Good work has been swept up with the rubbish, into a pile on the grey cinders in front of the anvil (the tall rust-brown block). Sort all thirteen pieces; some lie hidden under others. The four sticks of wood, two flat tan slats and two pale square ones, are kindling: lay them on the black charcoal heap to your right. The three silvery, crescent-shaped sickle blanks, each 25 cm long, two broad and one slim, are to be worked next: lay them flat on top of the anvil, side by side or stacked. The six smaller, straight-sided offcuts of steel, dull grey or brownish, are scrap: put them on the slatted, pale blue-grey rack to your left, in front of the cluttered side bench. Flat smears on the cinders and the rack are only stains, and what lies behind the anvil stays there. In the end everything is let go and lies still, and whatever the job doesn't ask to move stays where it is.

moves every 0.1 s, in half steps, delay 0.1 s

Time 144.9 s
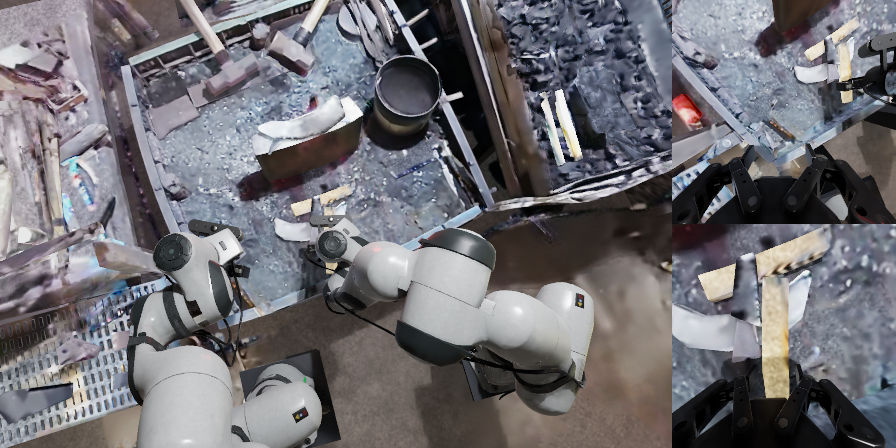C579 R505824293497600510600503503064e553662254 L438764272500600499598500482084e476624187

R500500500500500500460
R500500500500500500460
R500500500500500500460
R498500500500500500460
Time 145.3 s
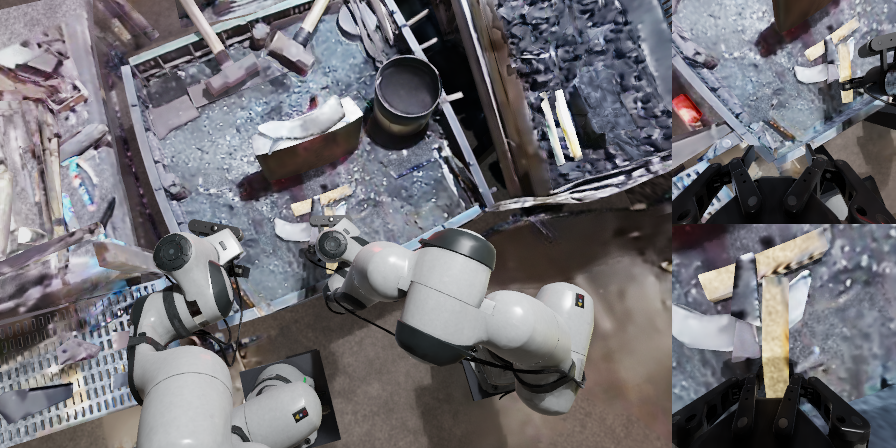C579 R505824293497600509600503503041e553662254 L438764272500600499598500482084e476624187

R498500500500500500460
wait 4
R498478502
R496456506
R496438512
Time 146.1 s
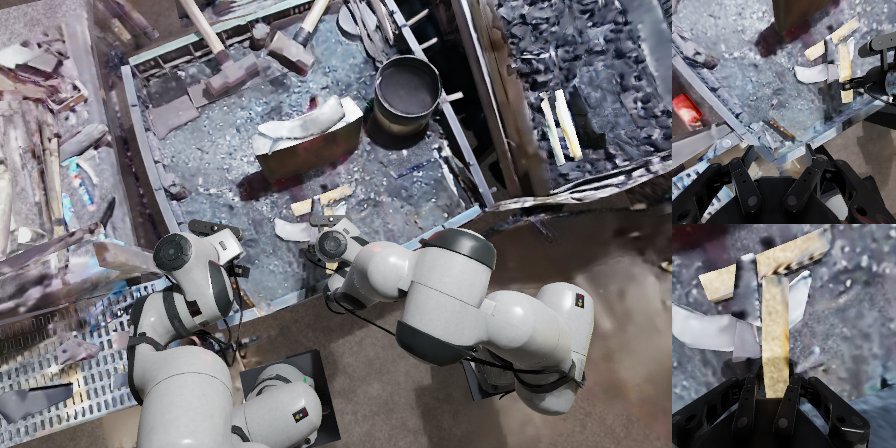C579 R505823293497599510600503503041e554661254 L438764272500600499598500482084e476624187

R498426516
R500418514496500496490
R504418508492500494490
R506420502490500494490
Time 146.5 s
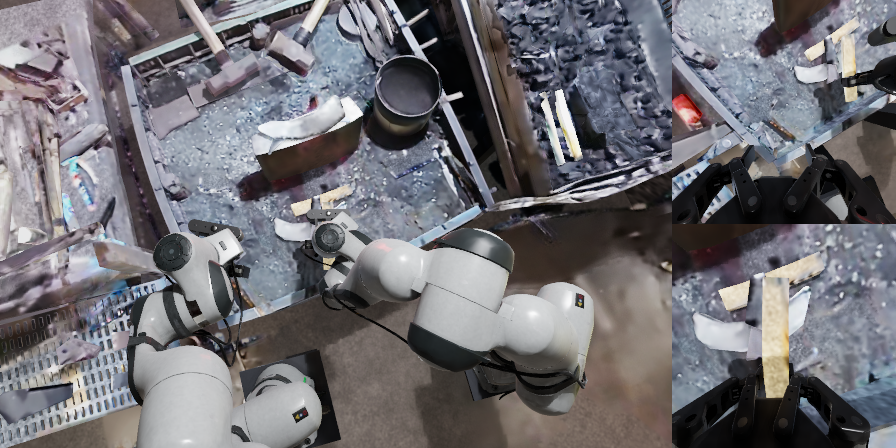C579 R503813295497600508600503503041e558655253 L438764272500600499598500482084e476624187

R508422500490500496490
R512426502490500496490
R514428504488500496490
R512450504492500496490
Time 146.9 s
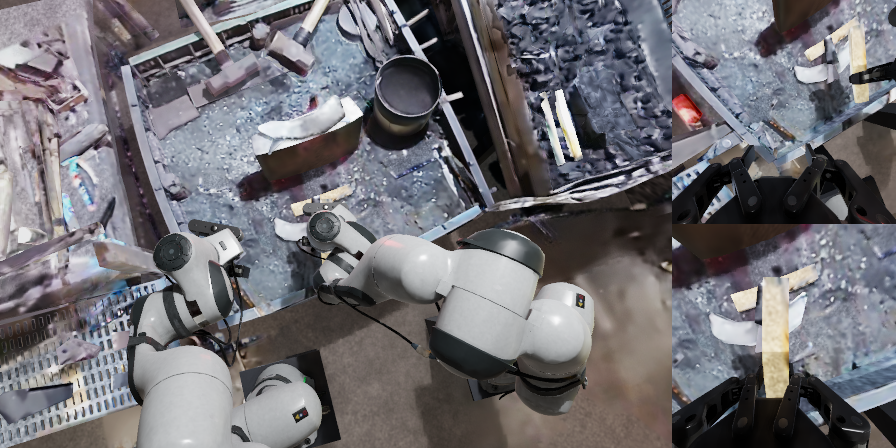C579 R503802294499600503600501503041e565647252 L438764272500600499598500482084e476624187

R508470504494500498490
R506490502
R506502500
R504506500
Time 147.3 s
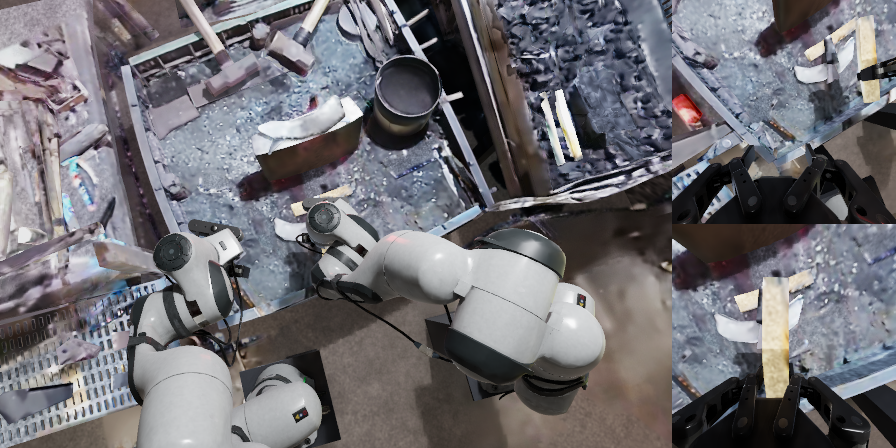C579 R503796295500600500600500503041e569644251 L438764272500600499598500482084e476624187

R502506502
R500504504
R500504504
R500502504
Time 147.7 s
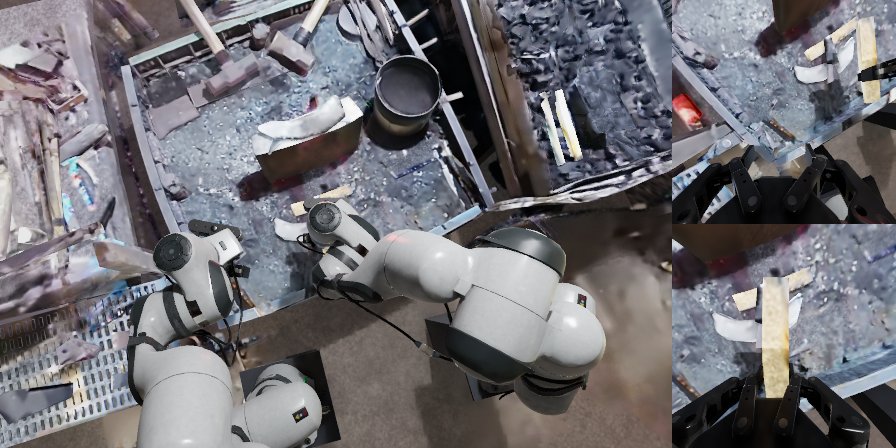C579 R504796294500600500600500503041e569644252 L438764272500600499598500482084e476624187

R498502502
R498502502
R496502502
R496502502
R498502502
R498502502
R498502502
R498502502
R498502502
R498502502
R498502502
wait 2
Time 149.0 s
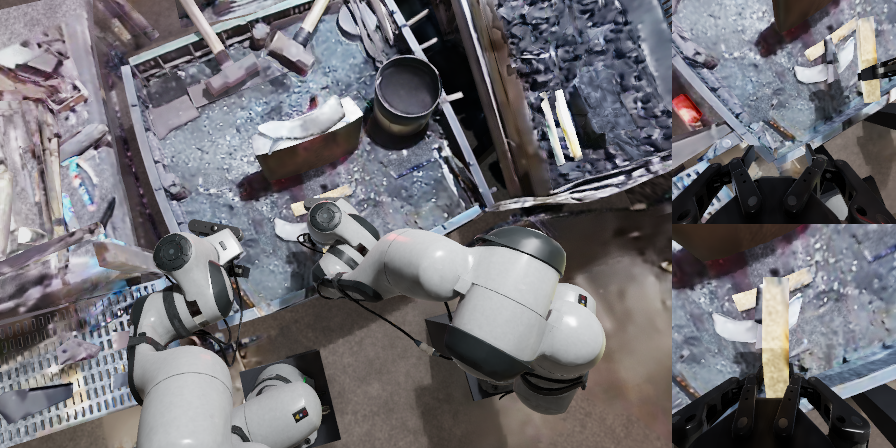C579 R504796295500600500600500503041e569644252 L438764272500600499598500482084e476624187

hold
hold
hold
hold
R524488515 L510506508500498500471
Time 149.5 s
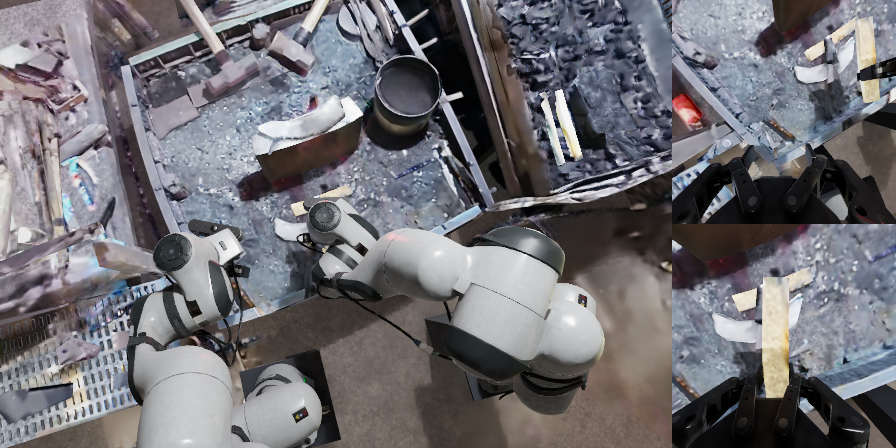C579 R504797295500600500600500503041e569644252 L438764272500600499598500482084e475624187

R549476529 L518512516500498500471
R591456550500498500490 L531518527500496500472
R627436565 L539524535500492500487
R656416571500496500490 L547530545498488502500
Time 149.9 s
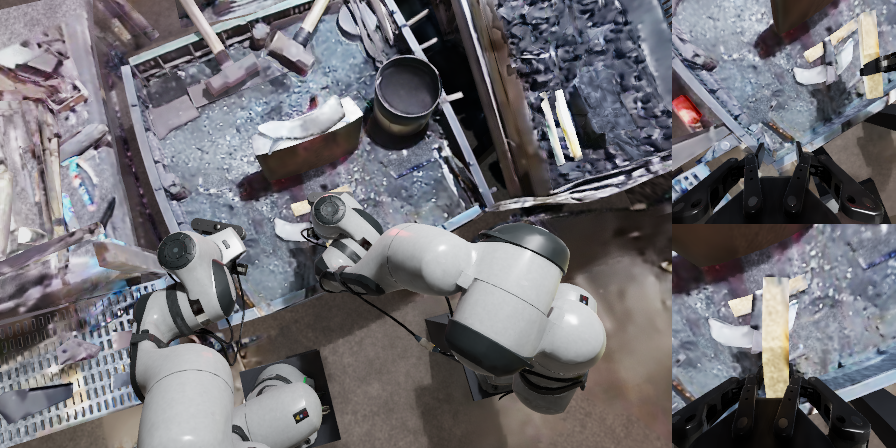C579 R509796300501600500600499503041e571643254 L440765274499600500598501482055e475624189

R668404568500496502490 L553534553498484504500
R669400560500494502490 L559536563498480508500
R667402554500494504490 L563540567498476510500
R663406552500494504490 L566542569496476510500
